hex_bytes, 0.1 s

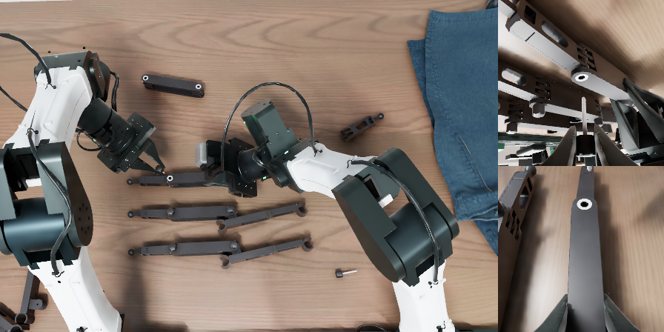R -95 881 292, -80 59 -4, -4 0 100, 19. L -186 815 293, 51 81 -27, 62 -13 77, 12. Camera 907, -2 94 34, 100 2 0

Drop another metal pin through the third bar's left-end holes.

800800800800800800E017EF7DF8368277D9794E80
